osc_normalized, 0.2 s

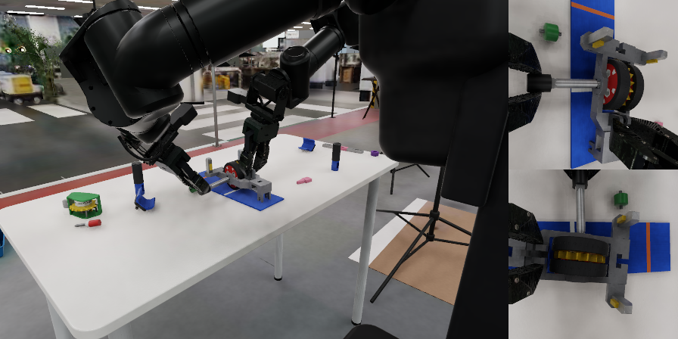R 400 5 72, 29 -2 -96, -1 -100 2, 25. L 463 132 40, 1 -63 -78, -100 -1 0, 24. Camera -232 644 403, 65 -68 -34, -72 -70 0

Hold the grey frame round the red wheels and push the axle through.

[0.000, 0.000, 0.000, 0.000, 0.000, 0.000, 1.00, -0.021, 0.051, 0.009, 0.069, 0.002, 0.004, 1.00]
